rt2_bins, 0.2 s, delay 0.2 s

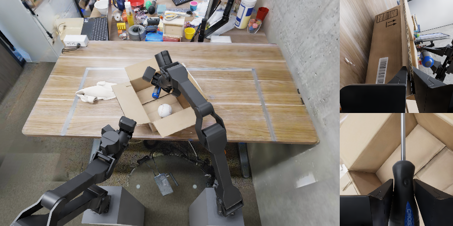R 509 33 154, 47 33 -82, -21 -86 -47, 21. L 308 143 141, 94 -23 -26, 18 -33 93, 3. Camera -83 -30 854, 53 1 -85, 2 -100 0

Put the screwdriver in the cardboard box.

0 128 127 127 128 128 128 213 128 128 128 128 128 128 255
